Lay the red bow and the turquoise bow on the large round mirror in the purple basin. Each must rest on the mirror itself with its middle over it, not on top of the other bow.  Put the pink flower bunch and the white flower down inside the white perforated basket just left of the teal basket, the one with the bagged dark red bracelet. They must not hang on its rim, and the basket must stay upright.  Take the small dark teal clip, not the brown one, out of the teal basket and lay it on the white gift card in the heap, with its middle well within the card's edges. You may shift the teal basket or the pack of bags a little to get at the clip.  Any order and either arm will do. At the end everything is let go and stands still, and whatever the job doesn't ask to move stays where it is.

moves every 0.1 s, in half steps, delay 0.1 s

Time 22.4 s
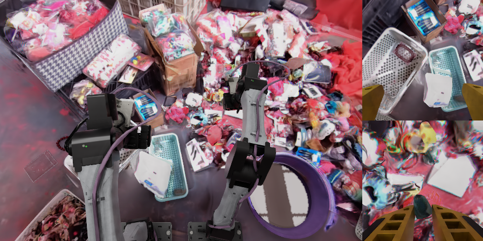C566 R554693354491595529599505513020 L462649306502589545600500495094

R556522526500510500500
R554534527498510501500
R561542539503514501500
R548562528503514501500
R532568512503514501500
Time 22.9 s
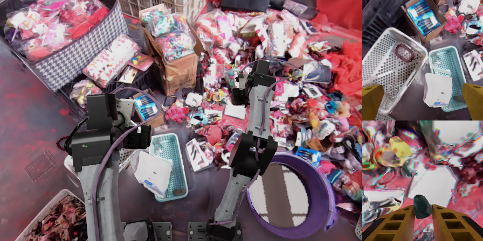C566 R566700361493595529600506505020 L462649306502589545600500495094

R517564509504512500500
R512542514506508499500
R515526519510506497500
R514522520511504496500
R511530512507504496500
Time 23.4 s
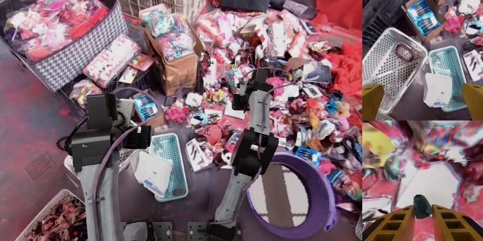C566 R567709361493595529600507500020 L462649306502589545600500495094

R511526507505502497500
R513518511507502496500
R512514509505502497500
R511516507
R510518506
